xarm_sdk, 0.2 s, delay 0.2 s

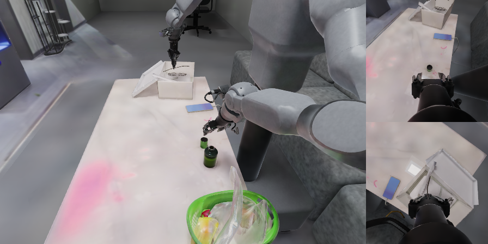R 361 -580 177, 3 3 -100, 56 -83 -1, 2. L 221 36 134, 16 -47 -87, -95 -32 0, 67. Camera 396 708 713, -6 -79 -61, -100 7 0
right.set_servo_cartesian([360.6, -580.0, 177.1, -179.4, -2.1, 34.1])
right.set_gripper_position(20)
left.set_servo_cartesian([220.8, 35.9, 133.7, -179.8, -30.0, -71.5])
left.set_gripper_position(652)

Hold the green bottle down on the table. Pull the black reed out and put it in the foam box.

right.set_servo_cartesian([357.7, -607.6, 127.0, -180.2, -1.2, 33.7])
right.set_gripper_position(0)
left.set_servo_cartesian([227.7, 21.2, 104.5, -179.8, -28.5, -73.1])
left.set_gripper_position(645)
